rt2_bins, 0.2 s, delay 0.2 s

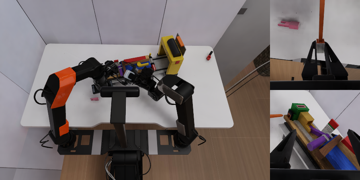R 341 22 127, 57 81 -11, 75 -46 47, 97. L 219 109 83, 1 -3 -100, 25 -97 3, 14. Camera -178 -37 896, 46 -2 -89, -1 -100 2

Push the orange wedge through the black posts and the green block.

0 128 128 128 128 128 128 0 128 128 128 128 128 128 255
